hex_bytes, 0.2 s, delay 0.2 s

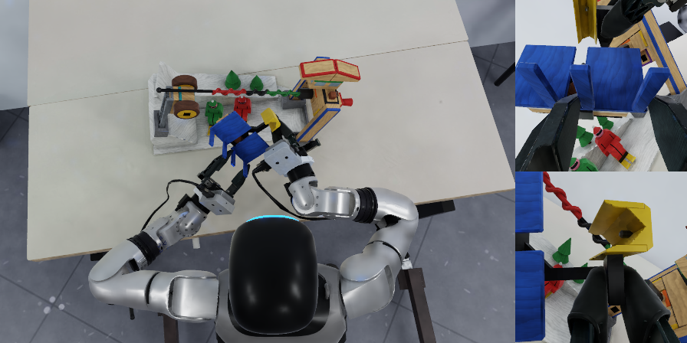R 38 814 361, -38 3 92, 80 -49 35, 8. L -43 863 300, 65 -20 73, 66 64 -41, 47. Camera 1013, 0 95 31, 100 0 0

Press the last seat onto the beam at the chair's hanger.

7F88067FE800800800FFF8117ED7FB74C80F852961
